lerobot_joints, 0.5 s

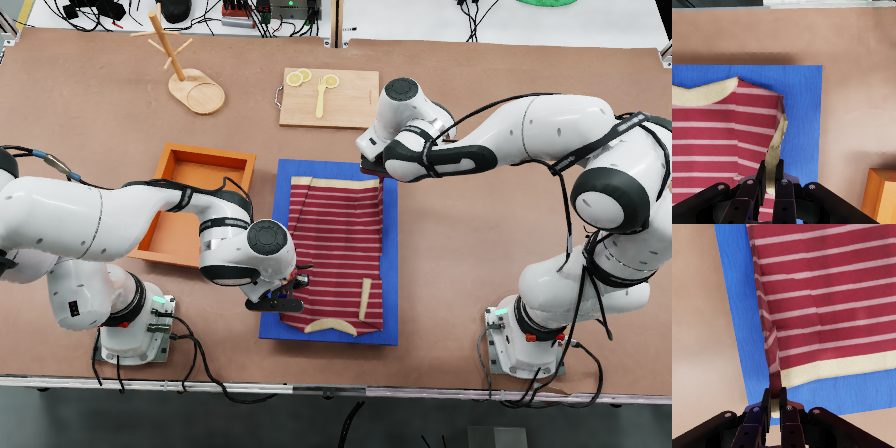R joints 1 8 46 -129 -8 134 -119, 363 -133 171, 0 -1 -100, 15 99 -1, 11. L joints -69 -13 -18 -152 -5 139 97, 28 115 171, 1 1 -100, 1 100 1, 12. Camera -276 0 1282, 40 -1 -92, 3 -100 2
{"right_j1.pos": 1.1, "right_j2.pos": 8.1, "right_j3.pos": 46.4, "right_j4.pos": -128.8, "right_j5.pos": -8.2, "right_j6.pos": 134.4, "right_j7.pos": -118.6, "right_grip.pos": 13, "left_j1.pos": -69.3, "left_j2.pos": -13.3, "left_j3.pos": -18.2, "left_j4.pos": -151.9, "left_j5.pos": -5.0, "left_j6.pos": 139.0, "left_j7.pos": 97.2, "left_grip.pos": 13}

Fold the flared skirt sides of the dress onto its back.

{"right_j1.pos": 0.9, "right_j2.pos": 5.1, "right_j3.pos": 46.5, "right_j4.pos": -129.5, "right_j5.pos": -5.2, "right_j6.pos": 133.7, "right_j7.pos": -121.3, "right_grip.pos": 0, "left_j1.pos": -69.6, "left_j2.pos": -14.5, "left_j3.pos": -17.9, "left_j4.pos": -151.0, "left_j5.pos": -6.3, "left_j6.pos": 136.8, "left_j7.pos": 97.7, "left_grip.pos": 0}
